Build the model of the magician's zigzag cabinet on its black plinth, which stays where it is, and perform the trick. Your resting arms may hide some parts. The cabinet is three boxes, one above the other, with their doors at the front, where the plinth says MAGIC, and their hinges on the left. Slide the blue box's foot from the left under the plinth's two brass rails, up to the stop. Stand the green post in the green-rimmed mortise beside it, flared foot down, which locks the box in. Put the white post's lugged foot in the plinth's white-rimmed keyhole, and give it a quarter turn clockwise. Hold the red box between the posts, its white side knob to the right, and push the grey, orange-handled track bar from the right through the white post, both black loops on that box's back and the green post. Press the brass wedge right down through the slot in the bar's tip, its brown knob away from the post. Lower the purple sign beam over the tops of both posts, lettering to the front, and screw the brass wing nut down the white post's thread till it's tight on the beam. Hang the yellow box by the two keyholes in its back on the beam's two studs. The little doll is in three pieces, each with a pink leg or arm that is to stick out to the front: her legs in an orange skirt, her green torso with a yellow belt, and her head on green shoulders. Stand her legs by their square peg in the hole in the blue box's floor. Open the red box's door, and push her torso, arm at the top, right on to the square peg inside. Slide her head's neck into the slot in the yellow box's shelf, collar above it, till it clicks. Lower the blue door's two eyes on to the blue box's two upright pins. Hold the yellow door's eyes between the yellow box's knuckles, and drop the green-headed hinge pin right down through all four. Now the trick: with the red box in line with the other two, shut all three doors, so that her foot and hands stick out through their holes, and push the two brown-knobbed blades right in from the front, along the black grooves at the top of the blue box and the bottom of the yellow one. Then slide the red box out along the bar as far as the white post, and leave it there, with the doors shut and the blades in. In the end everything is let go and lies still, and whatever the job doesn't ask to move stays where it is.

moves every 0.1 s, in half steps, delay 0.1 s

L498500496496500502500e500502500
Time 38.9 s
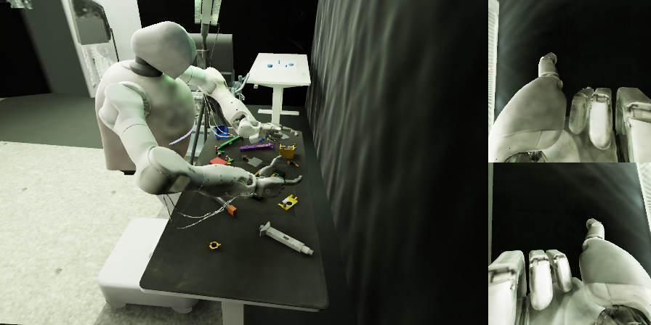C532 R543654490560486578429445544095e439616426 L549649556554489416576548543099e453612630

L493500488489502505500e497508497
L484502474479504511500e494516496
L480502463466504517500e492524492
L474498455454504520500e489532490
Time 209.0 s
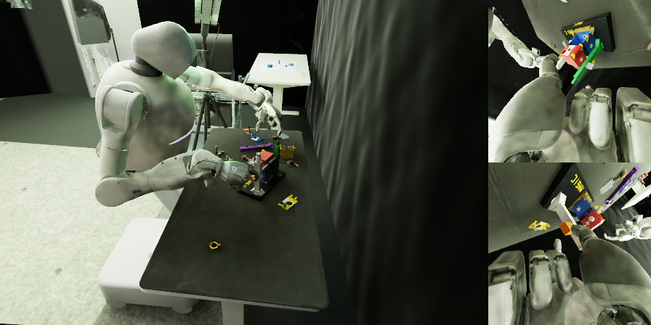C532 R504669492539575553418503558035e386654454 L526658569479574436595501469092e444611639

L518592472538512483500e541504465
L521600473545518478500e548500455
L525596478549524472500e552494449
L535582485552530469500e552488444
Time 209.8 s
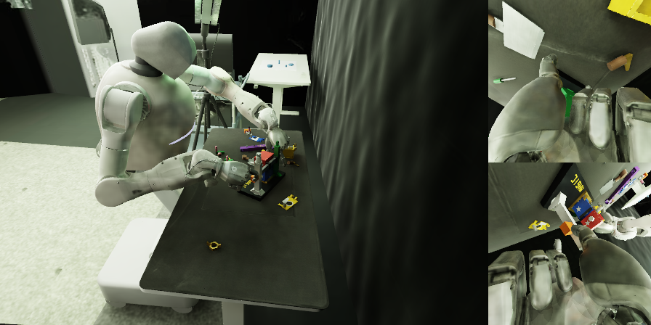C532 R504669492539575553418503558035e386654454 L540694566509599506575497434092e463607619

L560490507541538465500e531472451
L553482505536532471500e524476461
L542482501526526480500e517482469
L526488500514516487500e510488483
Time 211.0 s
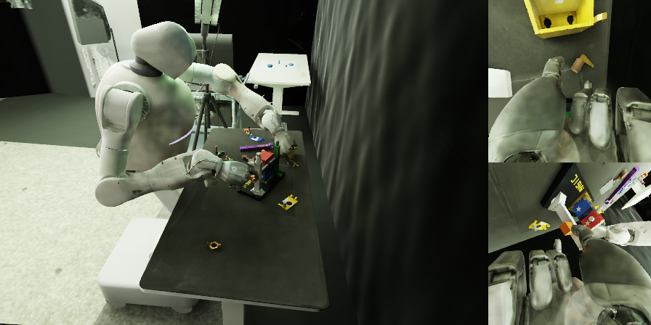C532 R504669492539575553418503558035e386654454 L555694570541586531553506415060e470601607

L504520500500498500484e508500473
L505518502500500500495e509496470
L507514501
L504512500
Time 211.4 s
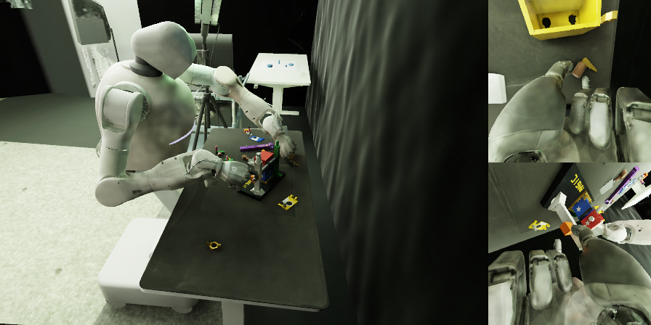C532 R504669492539575553418503558035e386654454 L556698570540585532554507416034e471603602

L501506497
hold
L499504498500500500491
L498510496500500500491
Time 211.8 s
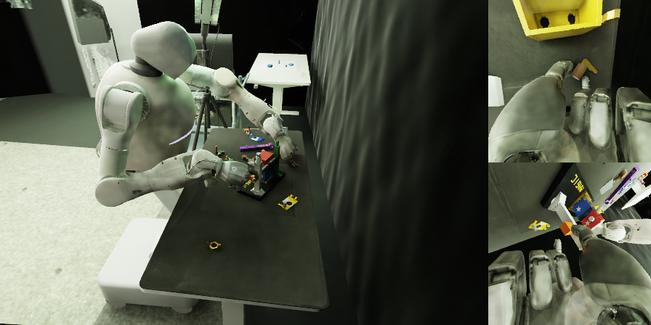C532 R504669492539575553418503558035e386654454 L556699570540585533554507416032e471604600

L498506496498500501471e503496488
L499502498498500501475e505492491
L504498498499500498486
L501498497499500498486
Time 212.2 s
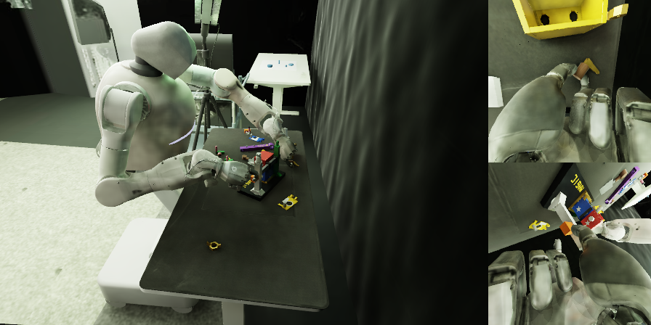C532 R504669492539575553418503558035e386654454 L556700570540586532554507416016e472604599

L499498498500500500486
L503470501
L500440500
L502458504
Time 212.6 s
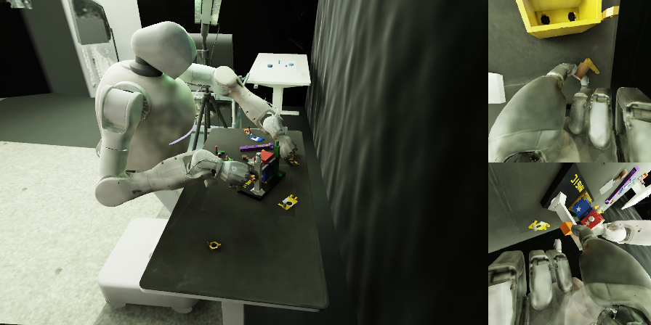C532 R504669492539575553418503558035e386654454 L556696570540586532553507416016e472601600

L503488503
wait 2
Le500500500
L499500498496496502490e499500503
L499500498494492501490e499500503
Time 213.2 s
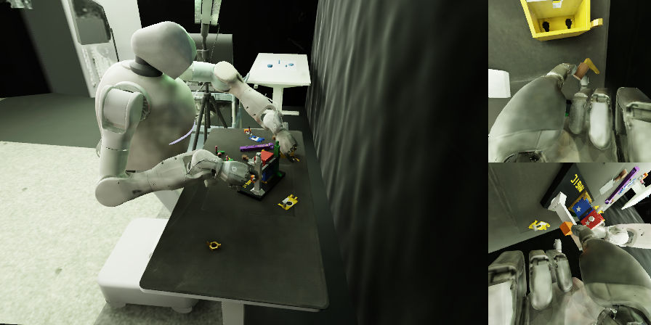C532 R504669492539575553418503558035e386654454 L556693570540586532554506416016e472597603

L500498500492490501490e500498504
L501496497487486501490e498498505
L501494497484482503490e499498507
L502494499482478504490e499498507
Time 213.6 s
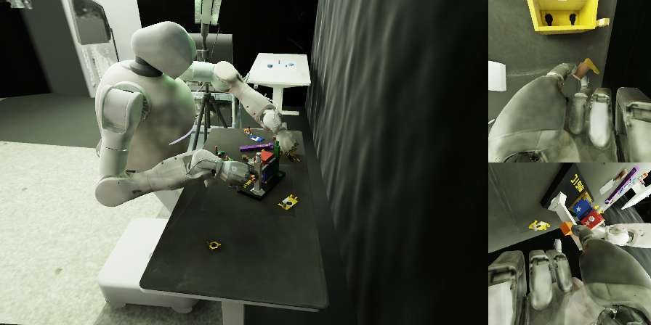C532 R504669492539575553418503558035e386654454 L556692569536589529561500421016e472597604

L502492499480474504490e498500510
L502492499478472505490e498500510
L503494501476470506490e498500510
L502492504475468509490e498500510
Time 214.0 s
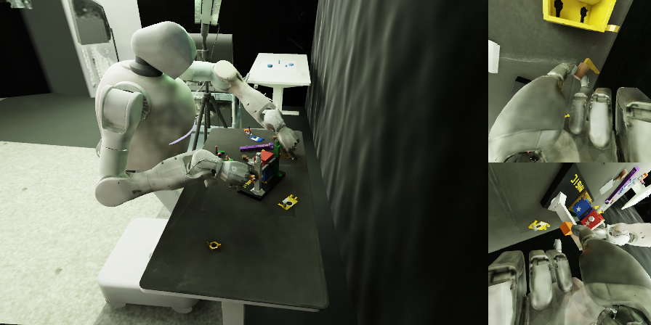C532 R504669492539575553418503558035e386654454 L556691568528594521576492435016e472597606

L502492504475466509490e497498512
L502492505474464509490e497498512
L501492506472460510490e495498513
L501490508473458512490e496498515
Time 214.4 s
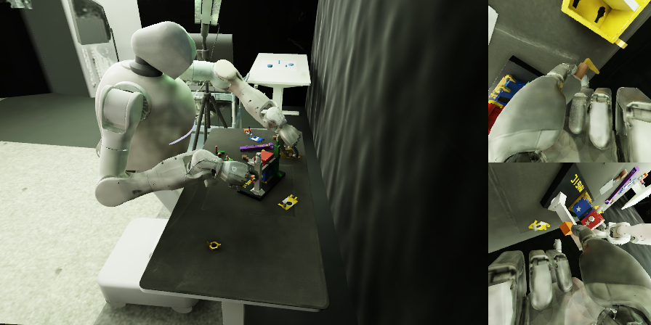C532 R504669492539575553418503558035e386654454 L556689568517598507591487460016e471596608

L500490509471460515490e496498515
L498492510470458515490e496496515
L496494511470456517490e496496515
L494494511471456519490e494498516
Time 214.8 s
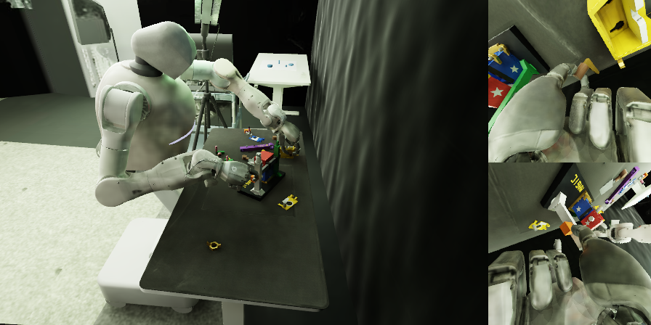C532 R504669492539575553418503558035e386654454 L556687569506599489600493494016e470596611

L491494510469456520490e495498518
L489494509468456523490e494496516
L488494507469458524490e494496516
L486494504469458524490e494498516
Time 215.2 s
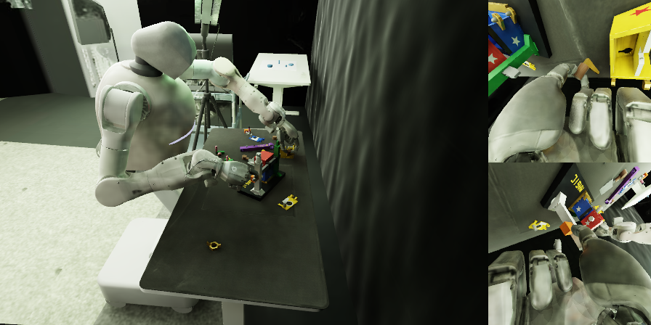C532 R504669492539575553418503558035e386654454 L555685571498594467596512526016e469595615

L483494501467460525490e492496517
L482492499468462527490e492496517
L481488497469462529490e492496517
L482486493466464528490e492496517
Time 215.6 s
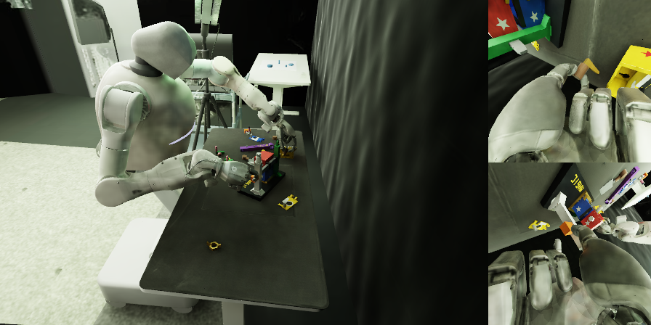C532 R504669492539575553418503558035e386654454 L552682571493582443579539547016e467595618

L483484492466468528490e492498517
L482482488467468530490e491498515
L481480486466470528490e491496515
L483476486466474528490e493496514
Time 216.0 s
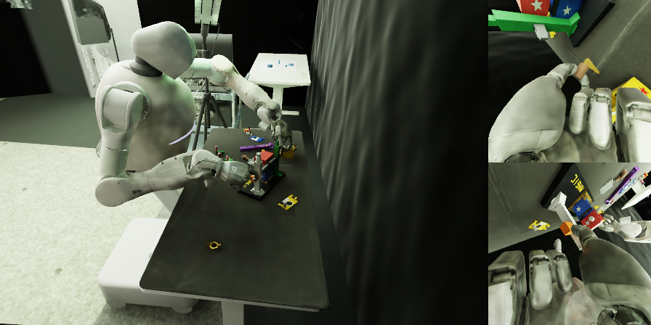C532 R504669492539575553418503558035e386654454 L549678569494563423555567551016e466594621

L485472485466476528490e493496514
L488468481467478525490e493498514
L490468482469480524490e492498512
L491468484468482523490e492498512
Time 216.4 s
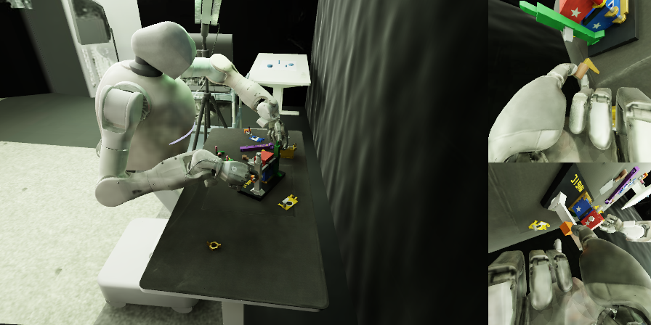C532 R504669492539575553418503558035e386654454 L546672565498541409531587539016e464593624

L491466484469482520490e492496512
L494464485471484519490e492496512
L497464488473488518490e495498509
L496466491474490516490e495498509
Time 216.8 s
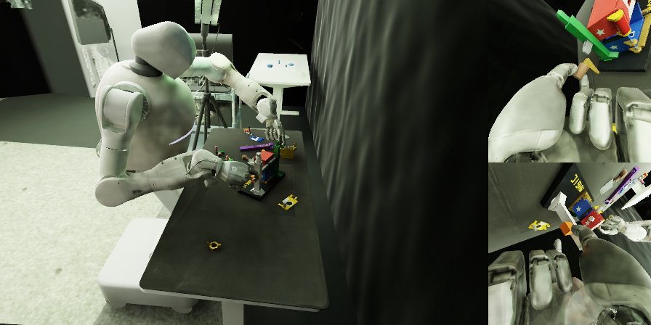C532 R504669492539575553418503558035e386654454 L545664562505520402512597521016e462593626

L499468492478490514490e495498509
L499470492480490513490e494498507
L499474494481492511490e496498506
L500478496485494506490e497500503
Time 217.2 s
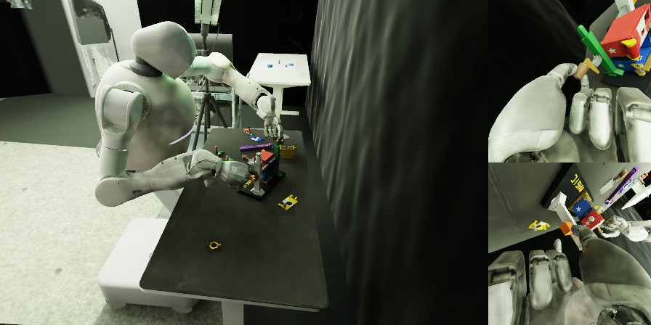C532 R504669492539575553418503558035e386654454 L544658561511504401501600505016e461592628

L501480497489496505490e497500503
L502486499492496506490e499500503
L502492499495498502490e500500500
L500496500e500500500
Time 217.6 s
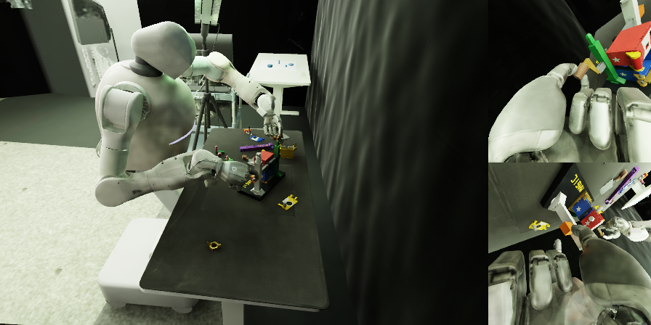C532 R504669492539575553418503558035e386654454 L544655560514498401497600497016e461592629

hold
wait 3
L505504476e510504487
L510514432e523510464
L507518425e525512458
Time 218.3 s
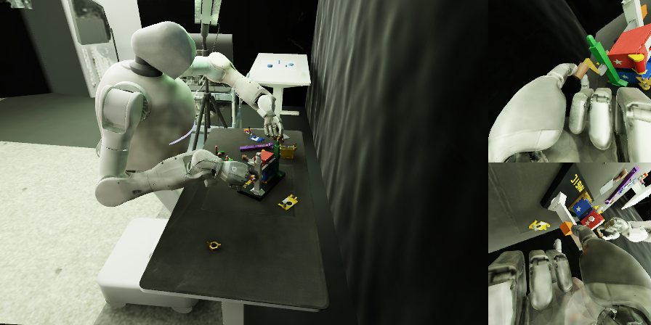C532 R504669492539575553418503558035e386654454 L545655556514497401498600496016e462592627

L501510462e513506479
L501502493
hold
hold
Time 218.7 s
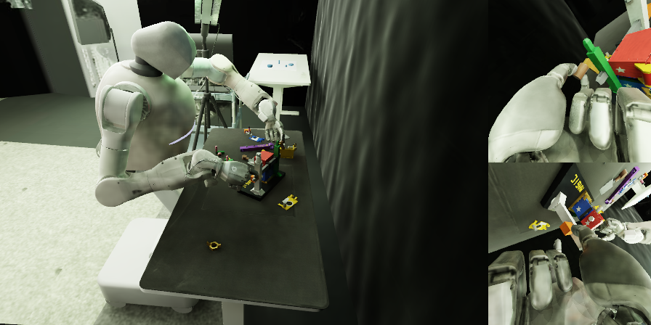C532 R504669492539575553418503558035e386654454 L546657549514497401497600496016e465594623

hold
L499502498
L497504497
L497506497499500498490
L497506497
L497506497501502497490e507488490
L497506497e509486490
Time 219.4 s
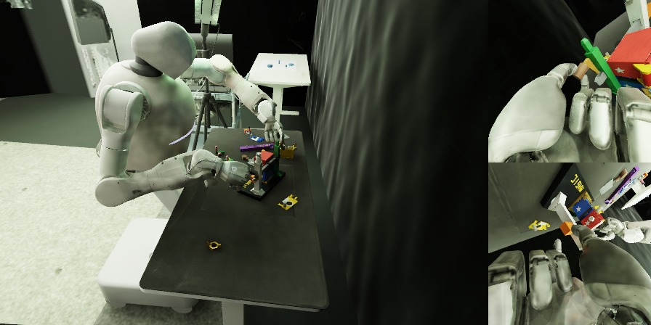C532 R504669492539575553418503558035e386654454 L545658549514497401498600496016e465594623

L498504495
L496502495499502498490
L497504499
L500508500
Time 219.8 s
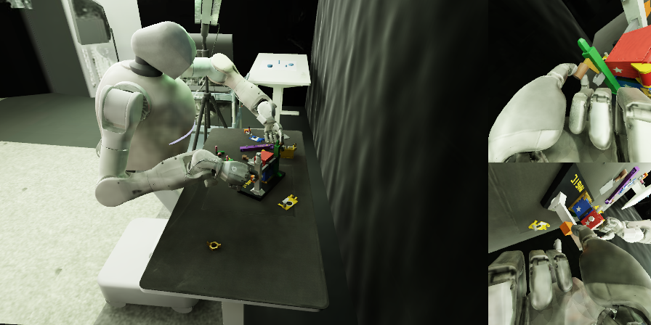C532 R504669492539575553418503558035e386654454 L545659548513496401499600496016e466592621

L499508498
L499506498e509490490
L498508501e508488488
L500506500
